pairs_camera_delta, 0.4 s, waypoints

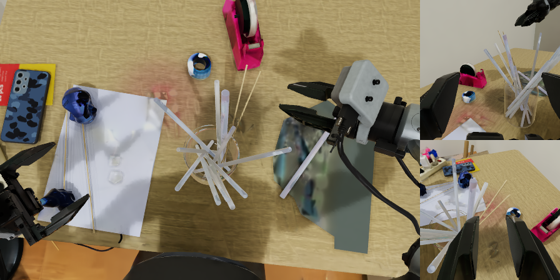R 112 -57 426, -82 -32 48, 45 -87 19, 25. L -196 46 422, 83 -56 4, 56 83 -7, 80. Camera 701, 4 -20 -98

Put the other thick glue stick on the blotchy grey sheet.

R: position x=-44 y=+13 z=+12 rotation rx=-7.0 ry=-4.9 rz=+3.4 grip=+1 | L: grip=+2
